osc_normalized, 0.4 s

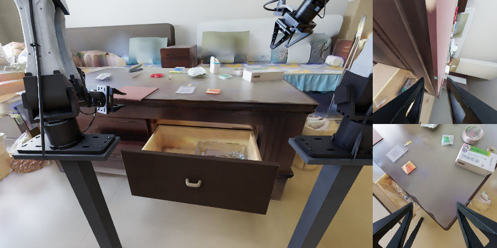R 366 -282 190, 45 33 -83, 58 -82 -1, 83. L 333 318 1, 81 -51 -30, 29 -10 95, 44. Camera -315 8 225, 89 7 -46, 6 -100 -3

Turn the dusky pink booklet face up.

[0.000, 0.000, 0.000, 0.000, 0.000, 0.000, -0.69, -0.002, 0.000, 0.002, 0.009, -0.003, 0.001, 0.13]
